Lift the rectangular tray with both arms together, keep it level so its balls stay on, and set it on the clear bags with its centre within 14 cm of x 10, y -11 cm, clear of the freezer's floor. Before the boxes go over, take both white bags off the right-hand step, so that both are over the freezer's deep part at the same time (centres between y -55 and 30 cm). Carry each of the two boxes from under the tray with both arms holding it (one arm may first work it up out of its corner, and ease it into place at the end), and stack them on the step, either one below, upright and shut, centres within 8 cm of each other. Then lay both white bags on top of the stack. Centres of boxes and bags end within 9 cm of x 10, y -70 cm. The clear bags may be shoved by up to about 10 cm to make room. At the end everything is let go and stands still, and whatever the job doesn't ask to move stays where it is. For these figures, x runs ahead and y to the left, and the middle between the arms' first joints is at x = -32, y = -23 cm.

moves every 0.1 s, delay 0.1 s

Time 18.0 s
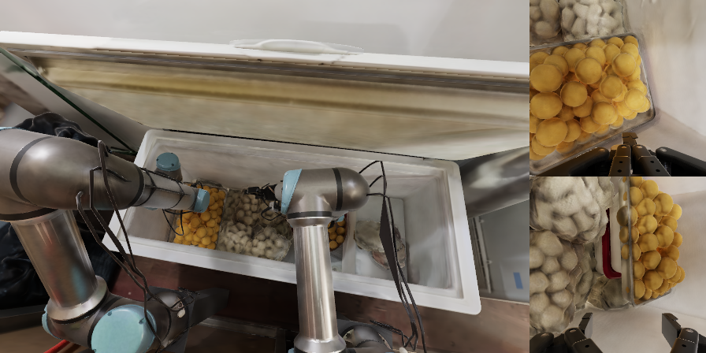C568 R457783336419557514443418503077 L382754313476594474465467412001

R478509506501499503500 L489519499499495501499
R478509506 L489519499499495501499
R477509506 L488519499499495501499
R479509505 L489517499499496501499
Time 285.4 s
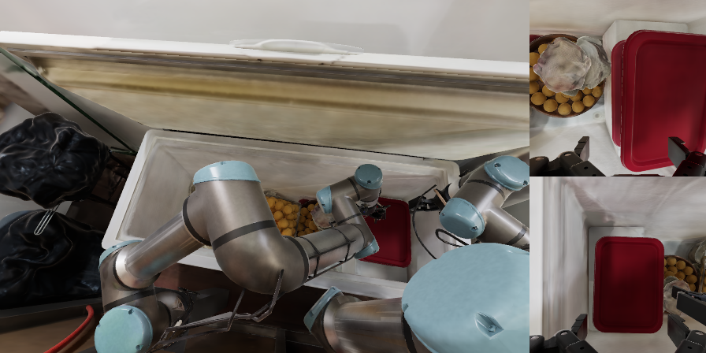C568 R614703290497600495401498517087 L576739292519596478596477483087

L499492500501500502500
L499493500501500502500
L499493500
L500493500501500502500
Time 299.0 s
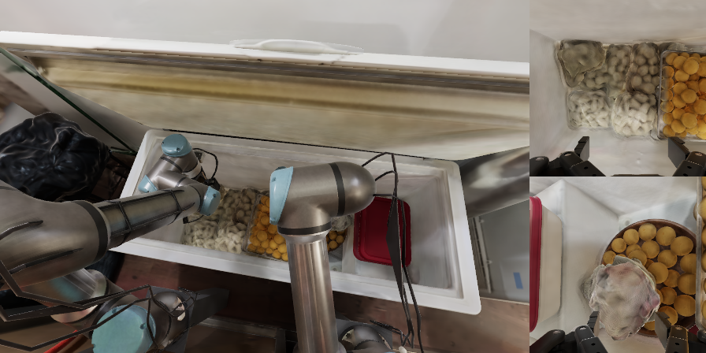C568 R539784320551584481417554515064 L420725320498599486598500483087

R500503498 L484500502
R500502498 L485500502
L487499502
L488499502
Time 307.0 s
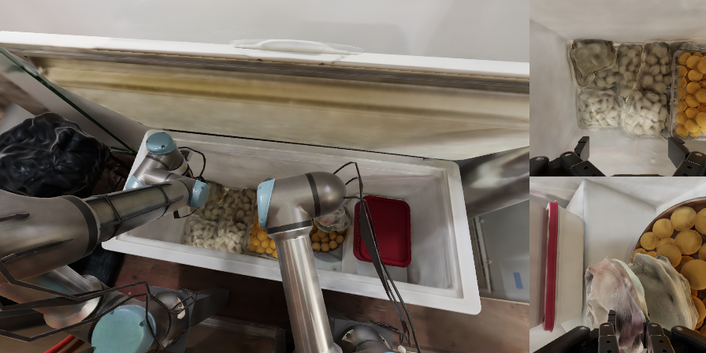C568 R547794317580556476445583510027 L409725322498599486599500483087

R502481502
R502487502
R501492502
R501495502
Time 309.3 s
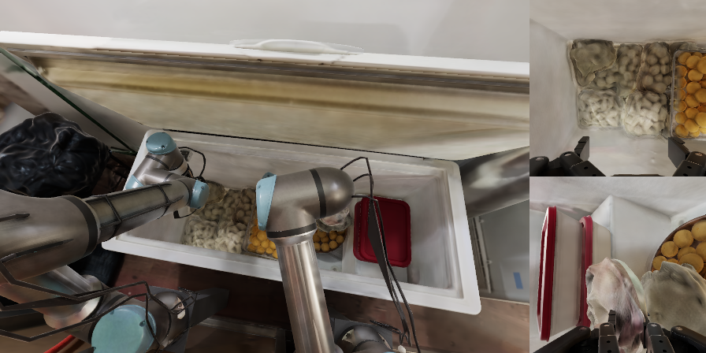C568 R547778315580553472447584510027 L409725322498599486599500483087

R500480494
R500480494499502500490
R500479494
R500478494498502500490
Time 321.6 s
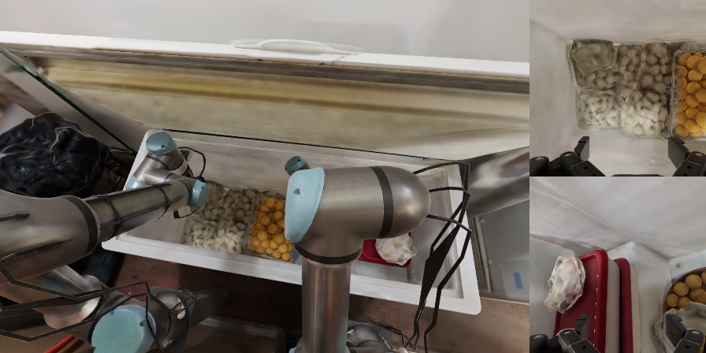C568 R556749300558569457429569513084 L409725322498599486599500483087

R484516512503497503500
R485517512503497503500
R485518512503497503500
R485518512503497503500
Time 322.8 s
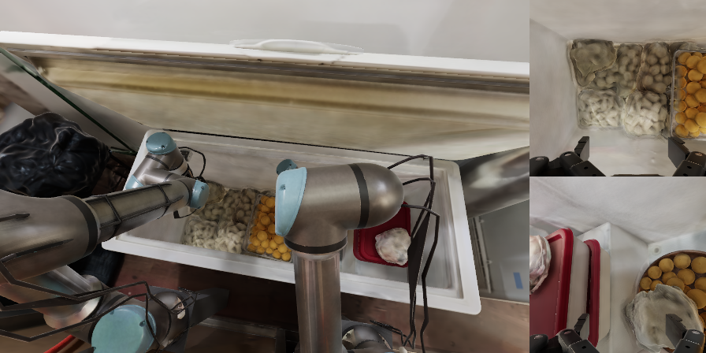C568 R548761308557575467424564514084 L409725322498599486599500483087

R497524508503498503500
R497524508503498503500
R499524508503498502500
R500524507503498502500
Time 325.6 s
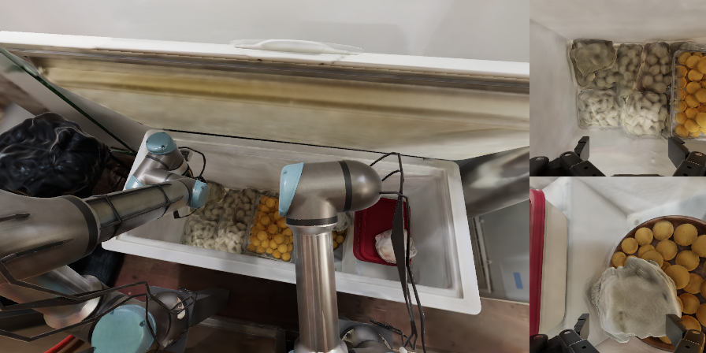C568 R549790316553582479418556515084 L409725322498599486599500483087

R500505501501500501500
R500505501
R501505501
R501505501
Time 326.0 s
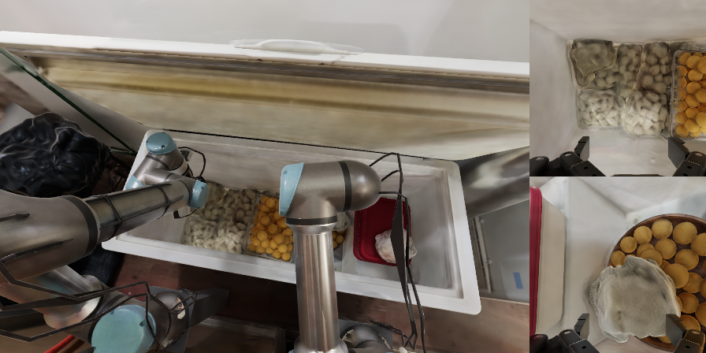C568 R549791316553583480418556515084 L409725322498599486599500483087

R501505501
R500505501
R500504501
R500504501
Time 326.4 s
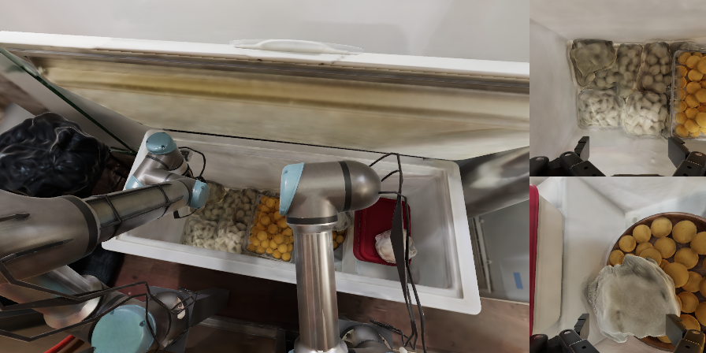C568 R549792317552583480418555515084 L409725322498599486599500483087

R500503500
R500503500
hold
hold
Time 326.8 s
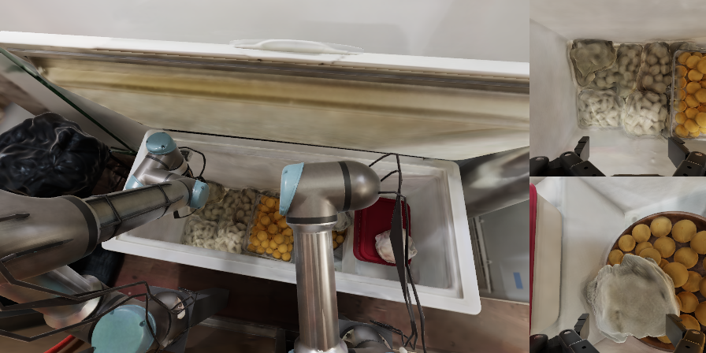C568 R549792317552583480418555515084 L409725322498599486599500483087

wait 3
R502506498
R503511496
R504515495499500499500
R505518494498501499500
R505520493
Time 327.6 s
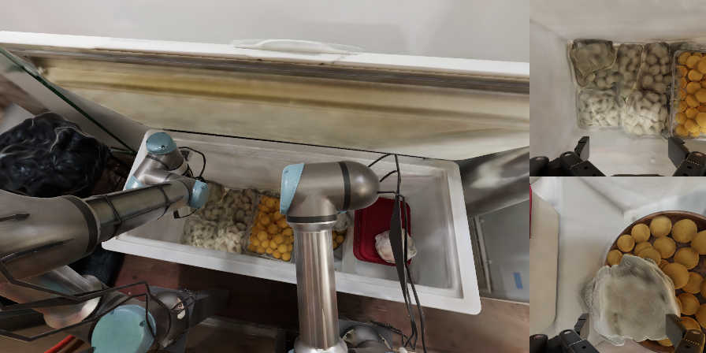C568 R550795316552583480418555515084 L409725322498599486599500483087

R505521493497502499500
R506522492497502499500
R506522492497502498500
R506522492497501498500
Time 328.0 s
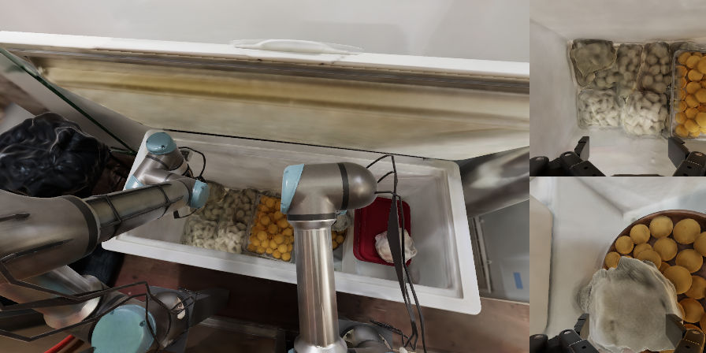C568 R551800314553582477419556515084 L409725322498599486599500483087

R506522492498501498500
R506522492498501498500
R506522492498502498500
R505521493498502499500
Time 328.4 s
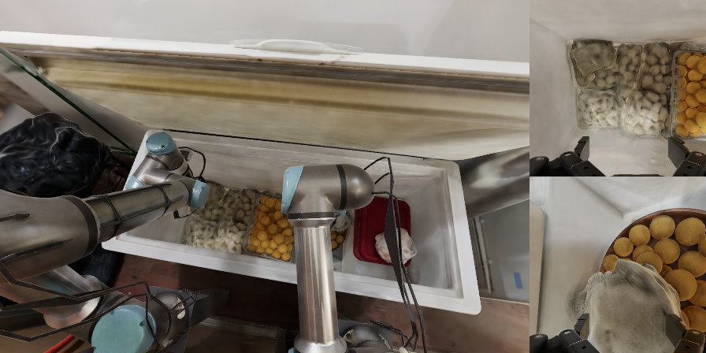C568 R552805313554581475420558514084 L409725322498599486599500483087

R505522494498502498500
R504522495498501498500
R503523496498501498500
R503519497
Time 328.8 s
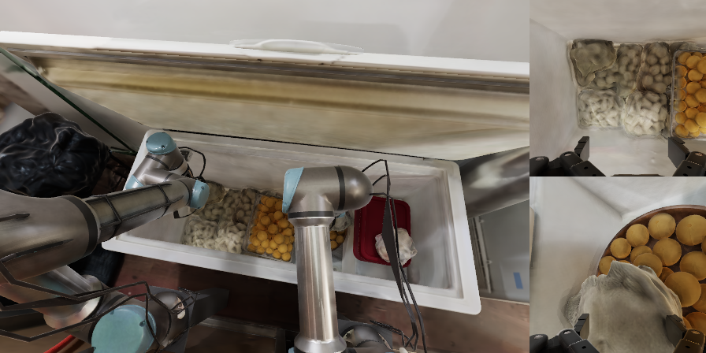C568 R554811311554580473421559515084 L409725322498599486599500483087

R503519498499500497500
R503520498499500496500
R503519498499500496500
R508514497498500492500
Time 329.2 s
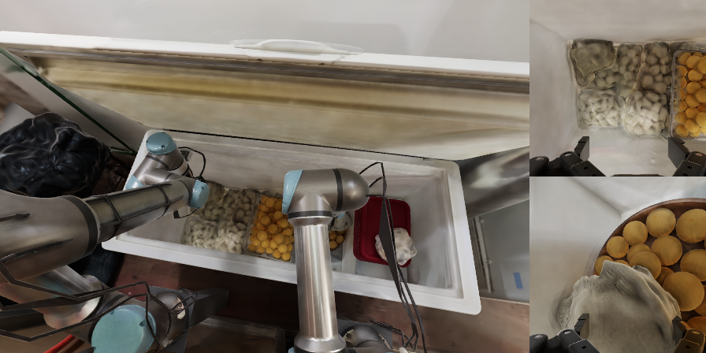C568 R554816311556578472422561514084 L409725322498599486599500483087

R512509496497500488500
R517504495497500484500
R519501495496500482500
R520497495496500479500
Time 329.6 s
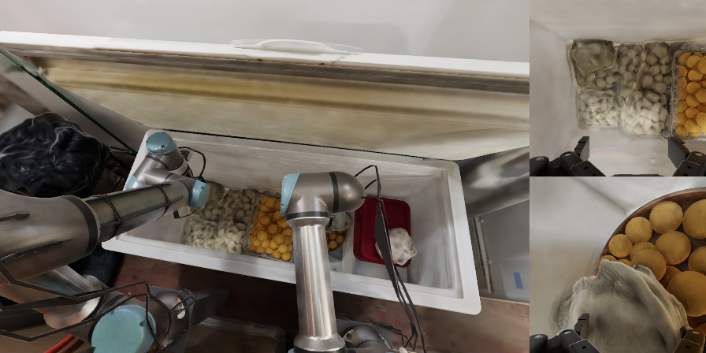C568 R557818310562573471427568513084 L409725322498599486599500483087

R520495496496500477500
R515495497497500482500
R510496498498500487500
R505497499499500493460
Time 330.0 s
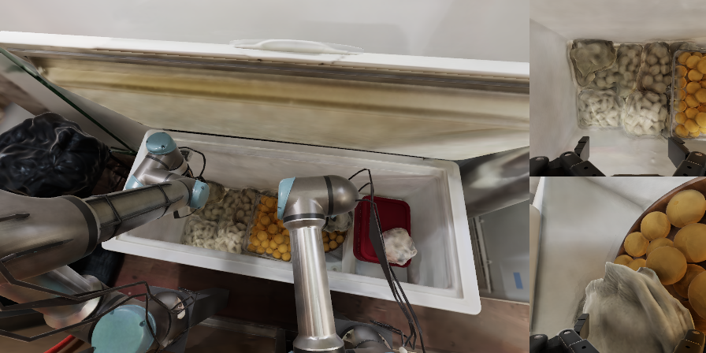C568 R562818308573560468440579511084 L409725322498599486599500483087

R502498500499500496460
R500499500499500498460
hold
R500499500500500499460
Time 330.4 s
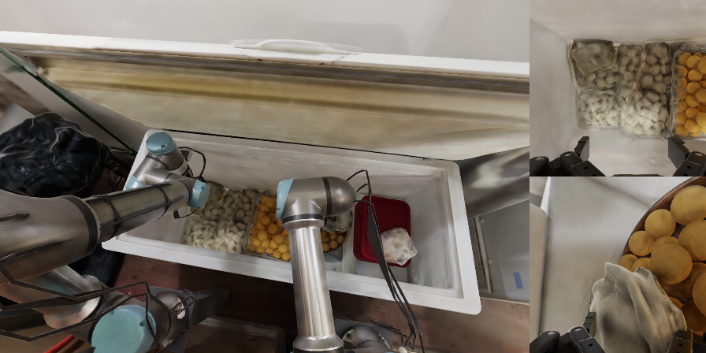C568 R563817309576556468444582511063 L409725322498599486599500483087

R500499500500500500460
R500499500500500500460
R500499500500500500460
R500499500500500500460
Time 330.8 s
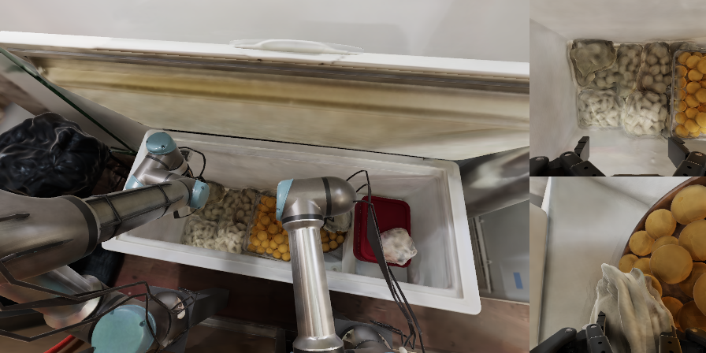C568 R563817309576556468444582511048 L409725322498599486599500483087

R500499500500500500460
R500499500
R499499500
R499499500
hold
R498495501
R496491501
R494487502
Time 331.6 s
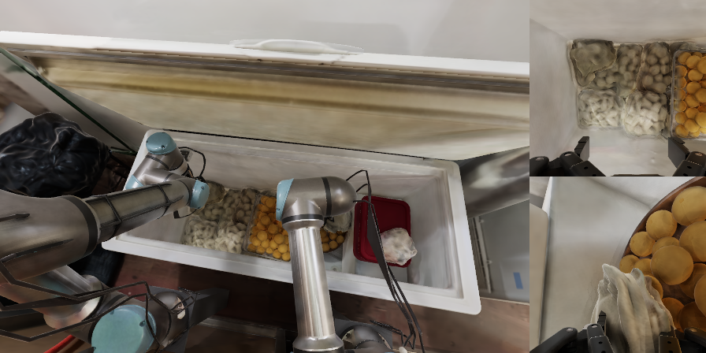C568 R563817308576556468444582510046 L409725322498599486599500483087

R492483502
R491480502
R492482502
R491481502
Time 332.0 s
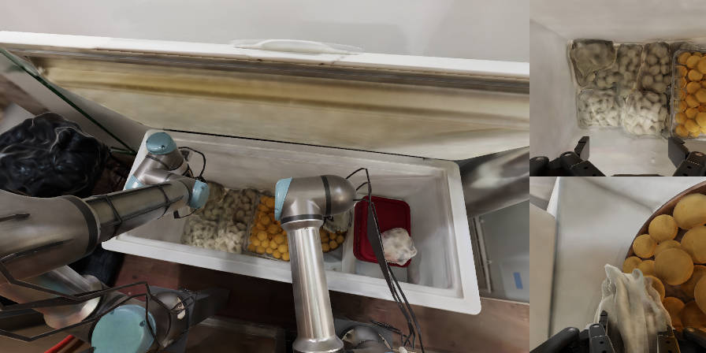C568 R561813309576556468444582510044 L409725322498599486599500483087

R490481502
R489480502
R488480503
R488479503500500499490
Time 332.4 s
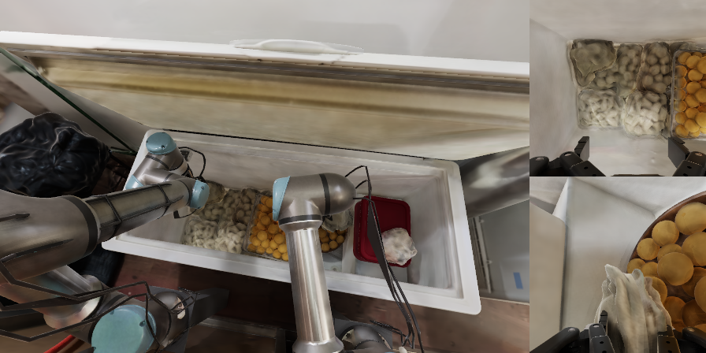C568 R559808309576556468444582510044 L409725322498599486599500483087

R489481503
R488481503
R488481503
R487480503500500499490
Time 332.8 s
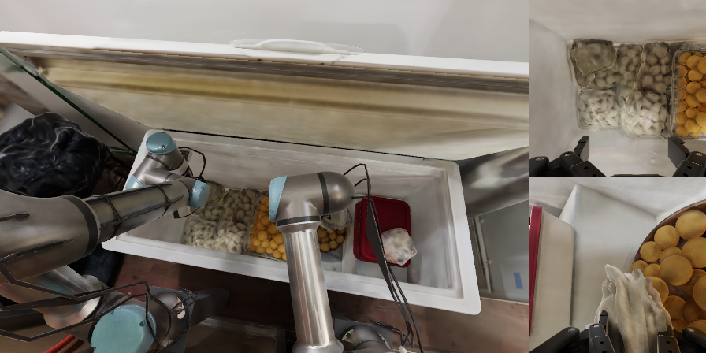C568 R556804309577556467445583510044 L409725322498599486599500483087

R487479503
R487479503500500498490
R488480502
R488480502
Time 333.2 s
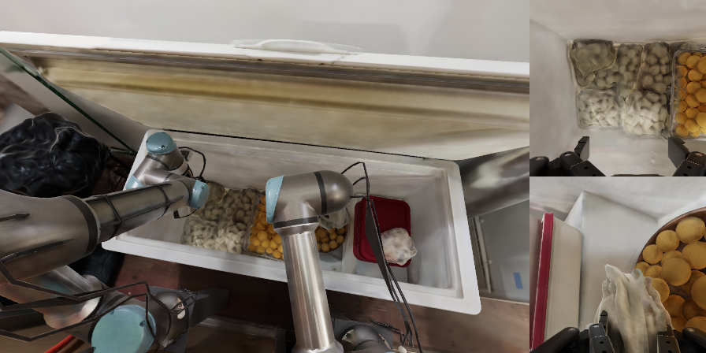C568 R553799310577555467445583510044 L409725322498599486599500483087

R488480503
R487480503
R487479503499499499490
R487479503
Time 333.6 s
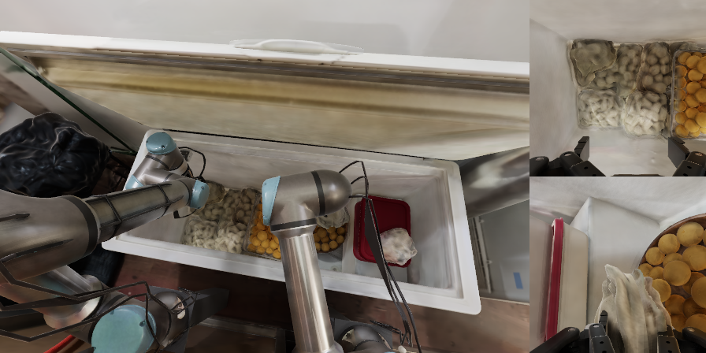C568 R550794310577554467446584510044 L409725322498599486599500483087

R487480503
R490485502
R494490502
R496495501
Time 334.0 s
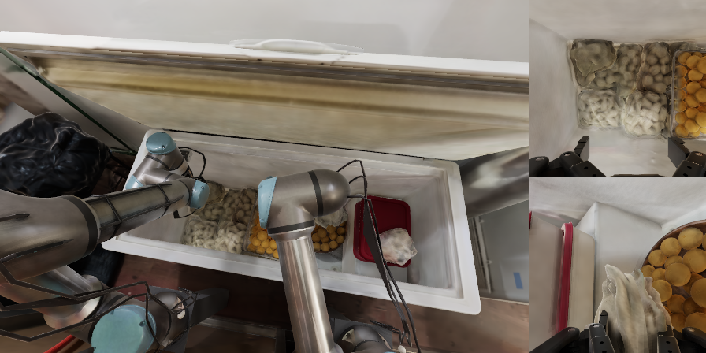C568 R547790311578553467446584509044 L409725322498599486599500483087

R498497501
hold
hold
hold
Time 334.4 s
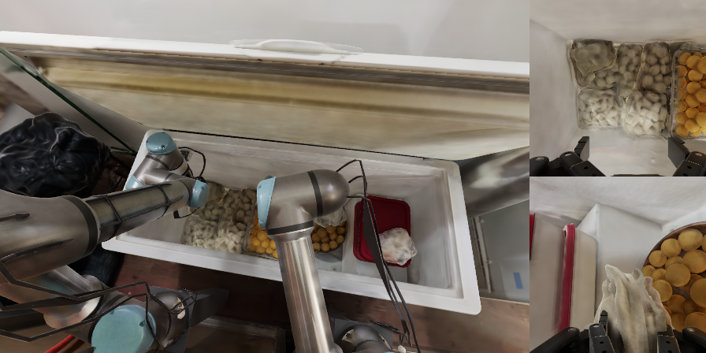C568 R546789311578553467446584509044 L409725322498599486599500483087

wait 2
R501494500
R501488500500501499490
R502483499
R502479498500501498490
R502479498
R502478498
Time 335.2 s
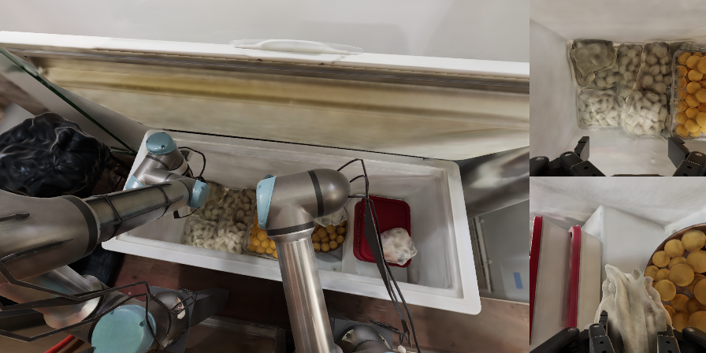C568 R546785311578553467447584510044 L409725322498599486599500483087

R502477498499501498490
R502476498
R502476497
R502475497499501498490
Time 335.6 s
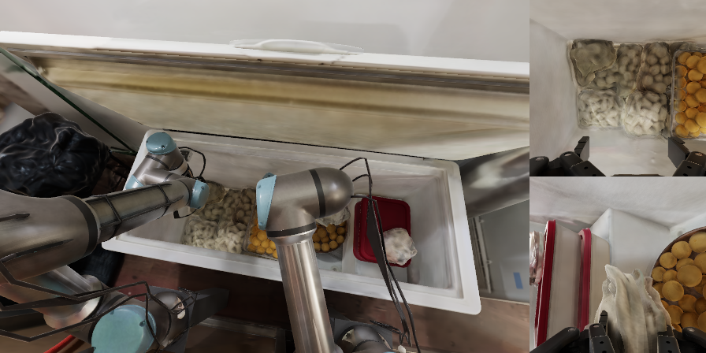C568 R546779311579551466449585510044 L409725322498599486599500483087

R502475497
R502475497
R502476498499500498490
R502476498
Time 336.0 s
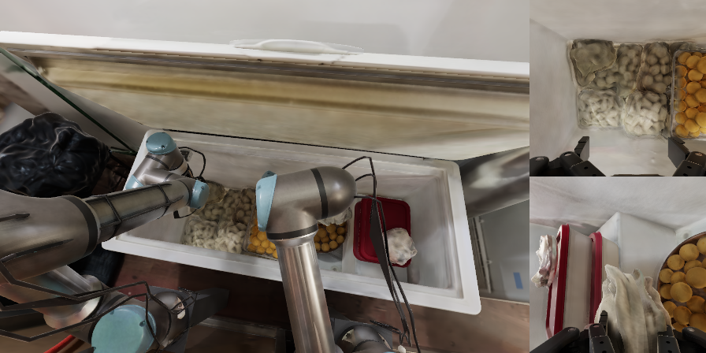C568 R547773310579550466450586509044 L409725322498599486599500483087

R502476498499500498490
R502475498
R502475497499501498490
R502475497
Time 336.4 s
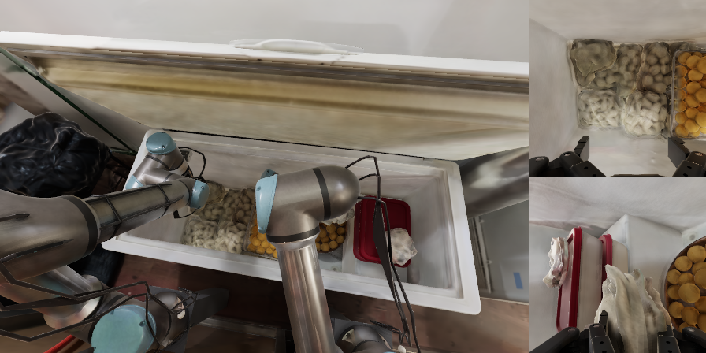C568 R547767310580549465451587509044 L409725322498599486599500483087

R502475497
R502475498499501498490
R502476498
R503476498
